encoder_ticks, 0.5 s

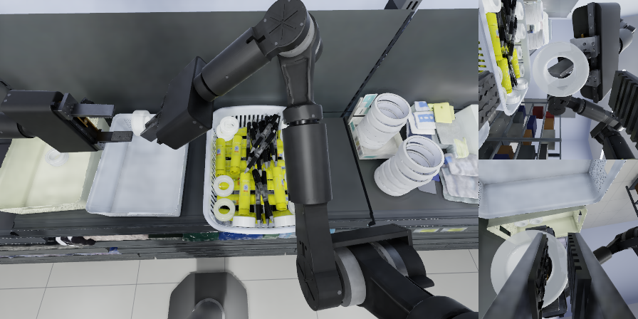R joints -61 96 85 -89 52 109 124, 492 -26 205, -11 77 -63, -98 0 18, 12. L joints -104 -99 104 -93 -79 77 -20, 510 42 201, 0 -100 -1, 0 -1 100, 72. Camera 256 -177 554, 45 -3 -89, -3 -100 2
1353,3142,3019,1038,2635,3291,3464,12,859,919,3230,994,1145,2924,1823,72

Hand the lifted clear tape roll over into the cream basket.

1354,3142,3019,1038,2635,3291,3464,0,851,924,3287,1002,1147,2870,1808,71
